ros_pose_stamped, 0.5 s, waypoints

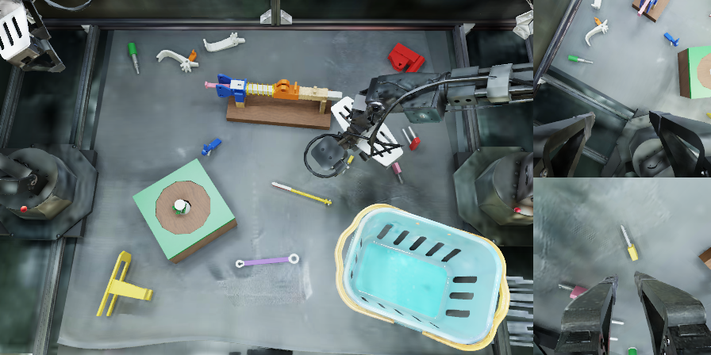R 80 -175 56, -5 -4 -100, 79 61 -6, 14. L 162 359 280, 12 -23 -97, -88 -48 1, 61. Camera -248 -5 862, 32 2 -95, 2 -100 -2
right_pose: {position: {x: 0.0802, y: -0.1749, z: 0.0563}, orientation: {x: -0.440, y: -0.897, z: 0.026, w: 0.013}}
right_gripper: {position: 0.0142}
left_pose: {position: {x: 0.1620, y: 0.3595, z: 0.2803}, orientation: {x: 0.852, y: -0.507, z: 0.112, w: 0.070}}
left_gripper: {position: 0.0609}

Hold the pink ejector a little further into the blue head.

right_pose: {position: {x: 0.0874, y: -0.1743, z: 0.0644}, orientation: {x: -0.618, y: -0.785, z: 0.031, w: 0.036}}
right_gripper: {position: 0.0135}
left_pose: {position: {x: 0.1618, y: 0.3591, z: 0.2801}, orientation: {x: 0.852, y: -0.507, z: 0.112, w: 0.070}}
left_gripper: {position: 0.0616}
